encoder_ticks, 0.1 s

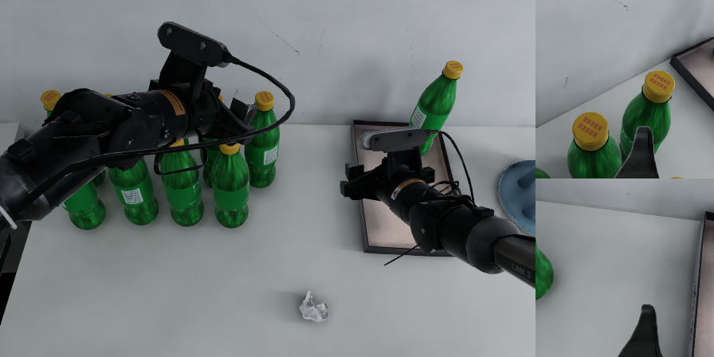R joints 11 95 -43 -1 -11 2, 423 -219 129, 79 14 -60, 18 -98 0, 59. L joints -33 97 -84 -4 26 2, 414 4 284, 66 -50 -57, -58 -81 4, 53. Camera 2 -8 721, 56 -6 -83, -4 -100 5
2172,3128,1555,2036,1927,2065,59,1667,3147,1091,1998,2347,2070,53

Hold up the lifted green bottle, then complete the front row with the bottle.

2074,3162,1524,2015,1786,2081,54,1662,3113,1121,2024,2460,2053,53
